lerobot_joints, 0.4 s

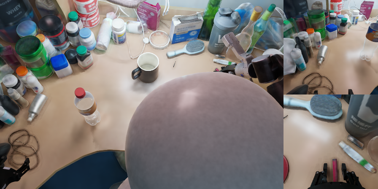R joints 2 49 -1 -97 36 61 16, 462 -379 27, 53 14 -84, 25 -97 -1, 33. L joints 51 26 -57 -117 -26 24 -59, 265 440 139, 77 -32 -56, -38 -92 0, 69. Camera 22 83 968, 40 -11 -91, -25 -97 0
{"right_j1.pos": 1.6, "right_j2.pos": 48.6, "right_j3.pos": -0.9, "right_j4.pos": -97.3, "right_j5.pos": 35.5, "right_j6.pos": 60.6, "right_j7.pos": 15.6, "right_grip.pos": 47, "left_j1.pos": 51.4, "left_j2.pos": 25.6, "left_j3.pos": -57.4, "left_j4.pos": -117.3, "left_j5.pos": -25.6, "left_j6.pos": 24.3, "left_j7.pos": -58.8, "left_grip.pos": 100}

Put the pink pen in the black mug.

{"right_j1.pos": 6.0, "right_j2.pos": 49.3, "right_j3.pos": -7.4, "right_j4.pos": -92.7, "right_j5.pos": 37.2, "right_j6.pos": 57.6, "right_j7.pos": 13.9, "right_grip.pos": 0, "left_j1.pos": 51.4, "left_j2.pos": 25.6, "left_j3.pos": -57.4, "left_j4.pos": -117.3, "left_j5.pos": -25.6, "left_j6.pos": 24.3, "left_j7.pos": -58.8, "left_grip.pos": 100}
